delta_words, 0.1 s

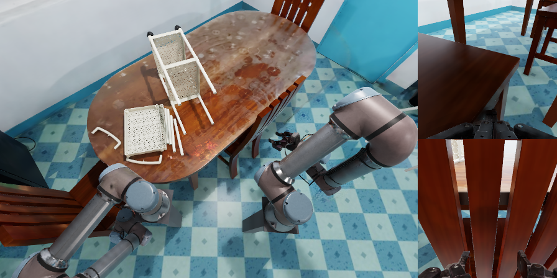R 410 1061 573, -59 50 63, 73 1 68, 64. L -452 1398 265, 11 62 78, 99 0 -13, 0. Camera 1021, 1 89 46, 100 -2 0

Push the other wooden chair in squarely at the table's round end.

R right 0 close 1 L left 2 up 1 away 6 tipaway 0 open 1
